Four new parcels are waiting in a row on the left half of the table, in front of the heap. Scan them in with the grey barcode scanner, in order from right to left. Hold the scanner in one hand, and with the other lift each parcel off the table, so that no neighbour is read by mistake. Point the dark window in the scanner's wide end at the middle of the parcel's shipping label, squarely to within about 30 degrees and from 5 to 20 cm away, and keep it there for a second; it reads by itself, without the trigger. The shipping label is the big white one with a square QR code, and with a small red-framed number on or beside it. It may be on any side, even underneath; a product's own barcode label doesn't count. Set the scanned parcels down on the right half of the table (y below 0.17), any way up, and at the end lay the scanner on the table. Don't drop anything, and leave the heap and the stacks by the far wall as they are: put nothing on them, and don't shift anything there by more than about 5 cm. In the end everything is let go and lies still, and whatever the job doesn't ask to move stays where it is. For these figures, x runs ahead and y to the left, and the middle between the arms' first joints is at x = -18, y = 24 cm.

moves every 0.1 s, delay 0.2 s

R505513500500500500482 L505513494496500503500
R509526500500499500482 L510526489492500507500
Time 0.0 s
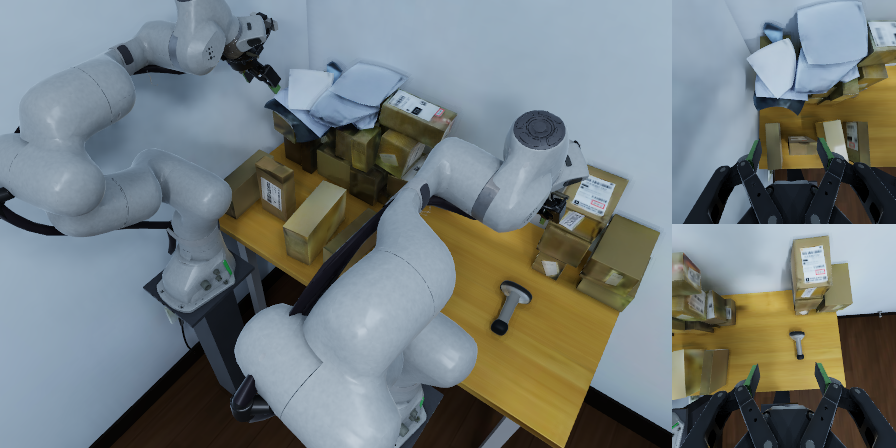C549 R597680415530588537578500438088e494637305 L454679525530587538580498441087e378635395

R514537500500499500483 L515538484488500510500
R514533499 L516533487490500508500
R517535498499498500500 L519535487488499508500
R519535497 L521536486487499508500
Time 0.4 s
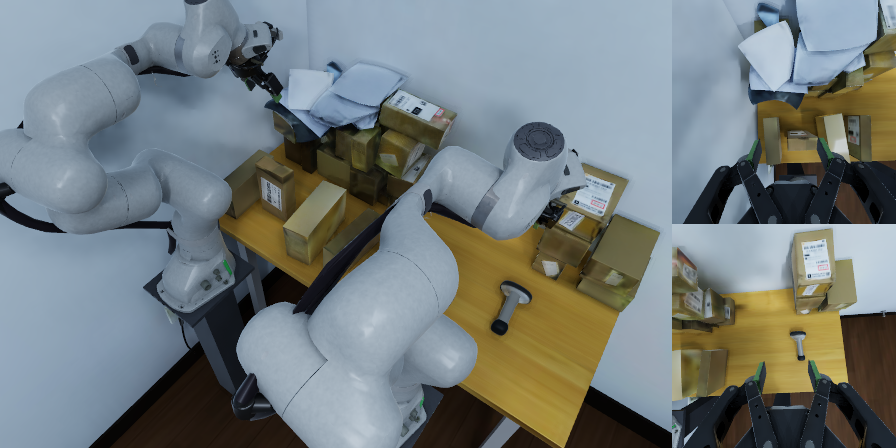C549 R598688416528588538579501438070e495636306 L455687522523592532580500440087e379632397

R521539497 L522540483485499509500
R518532497498499499500 L520531486488499507500
R518534496497499499500 L522530483488499508500
R520536496497499498500 L525528480487499509500
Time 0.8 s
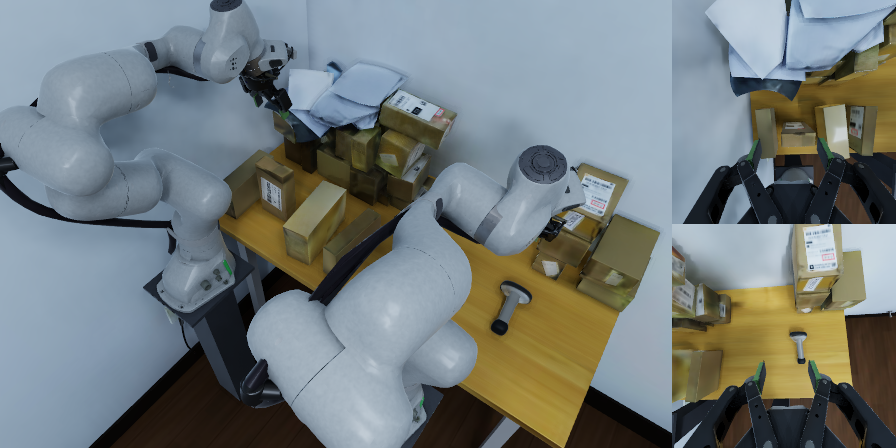C549 R601697416527588539580502440070e498633307 L459696518516596522580501440087e383627402

R522540496498499498500 L528529476486499510500
R518533495 L525522481488499508500
R518535495498499499500 L529514478491499505500
R519536496 L533507473494498502500
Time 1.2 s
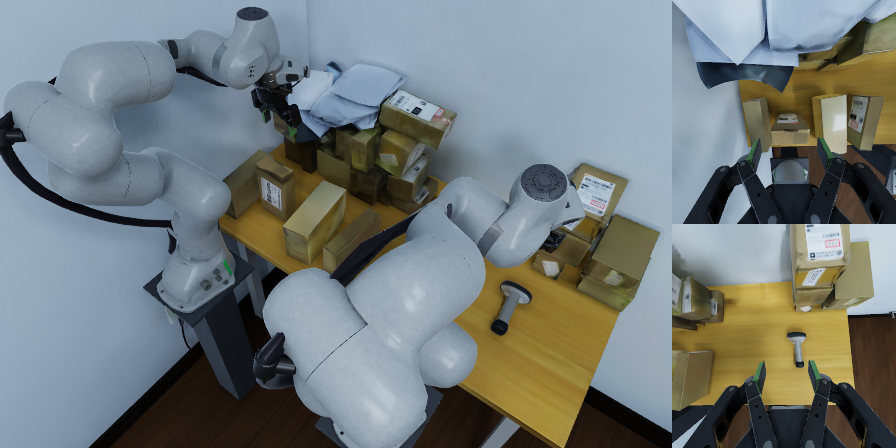C549 R605708416527588538580502441070e503627312 L464707511506599511579502439087e387621410

R521540496498498499500 L536503466496498501500
R518534496497498499500 L530500470
R517536497497498500500 L529500468
R517537500498498499500 L530500467497499500500
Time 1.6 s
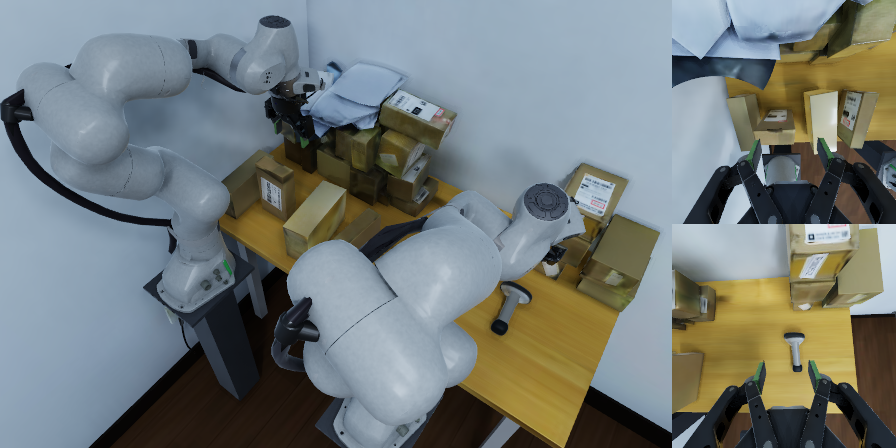C549 R609719415526589538581501441070e510621318 L473710504503600507579502439087e390618414

R517541501498497499500 L533501463
R513535501 L528501469
R512535501 L529502468
R512533501 L531503467
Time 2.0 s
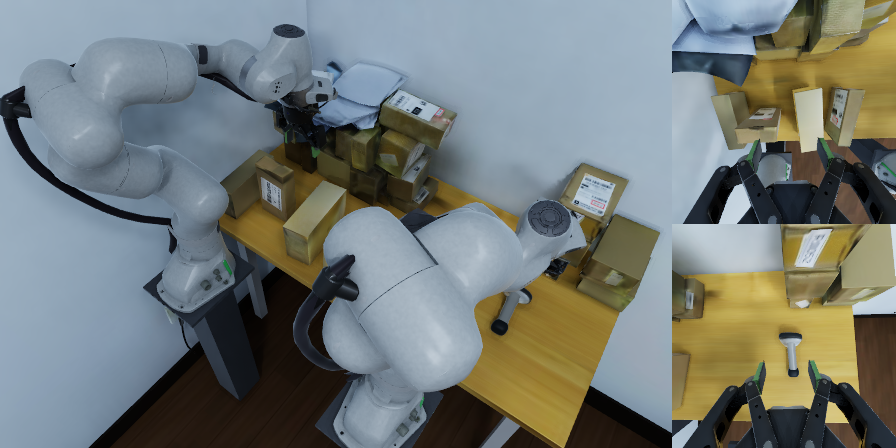C549 R613729415526589538582500443070e521615325 L480711495503600506579501439087e389618414

R513533501499498500500 L535503463497499500500
R511527501 L531502470
R510526501 L532503470
R511524502 L534504468497499500500
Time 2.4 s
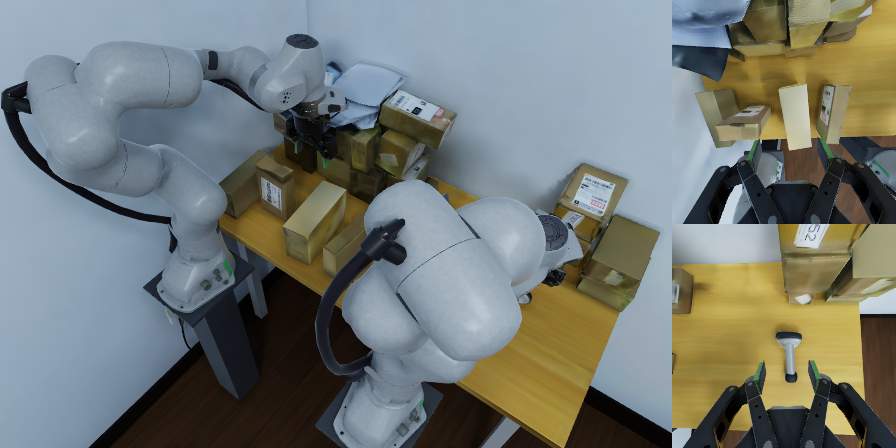C549 R614737414525589537583500444070e531612331 L486712487503600506579502439087e390618414

R511525502 L538505464497499500500
R510520501 L533504470
R510518501 L535504469
R510516501498499499500 L536504468497499499500
